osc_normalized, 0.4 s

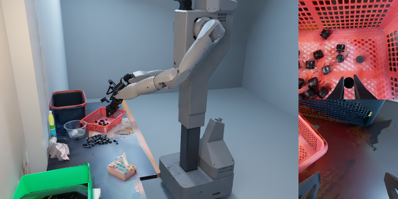R 598 -295 139, 77 -8 -63, 2 -99 15, 89. L 662 -98 58, 37 -37 -85, -71 -70 0, 13. Base. Camera 1084 1792 884, -35 -87 -34, -93 37 0

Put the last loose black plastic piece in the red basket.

[0.000, 0.000, 0.000, 0.000, 0.000, 0.000, -0.98, 0.004, -0.056, -0.109, 0.002, -0.004, 0.001, 1.00, 0.000, 0.000, 0.000]
